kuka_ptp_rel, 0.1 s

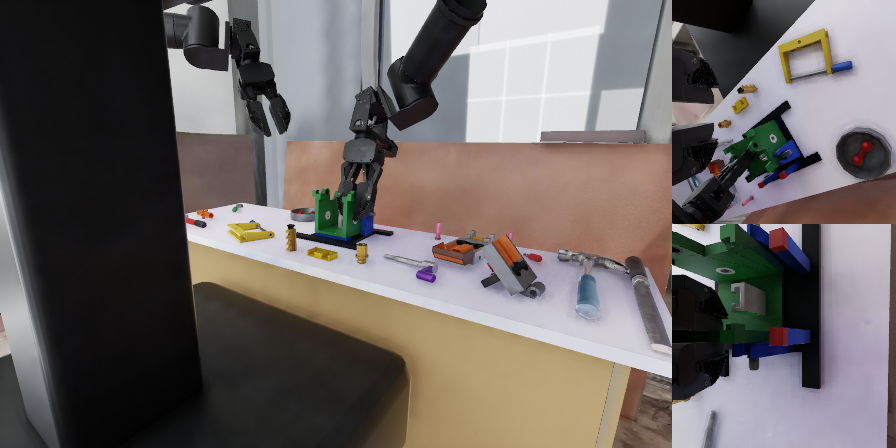R joints -58 -17 101 -61 -152 40 -60, 278 -59 62, -33 0 -94, 2 -100 0, 10. L joints 8 58 -22 -131 162 -8 72, 236 134 245, -12 -50 -86, 85 -49 17, 20. Camera -368 -459 231, 80 55 -25, 57 -82 0

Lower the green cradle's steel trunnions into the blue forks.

R: PTP_REL {A1 -0.06, A2 0.03, A3 0.14, A4 0.11, A5 -0.04, A6 0.06, A7 0.25}
R: GRIP(24.7)
L: GRIP(20.7)
